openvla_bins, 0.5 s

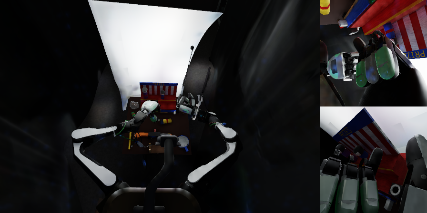R 172 -79 1174, -4 -47 88, 100 -5 2, 44, tips 45 106 70, 47 38 75, 21 76 6, 35 74 -11, 48 72 -25. L -11 59 1139, 77 39 50, 15 -88 46, 48, tips 30 -107 74, 31 -33 78, 20 -73 13, 36 -71 1, 49 -73 -16. Camera 1123, 1 -54 -84

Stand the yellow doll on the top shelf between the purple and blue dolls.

128 128 128 128 128 128 139 128 128 128 128 128 128 128 128 128 128 128 128 128 128 128 134 138 152 121 90 110 141 128 128 128 128 128 128 128 128 128 128 128 128 128 128 128
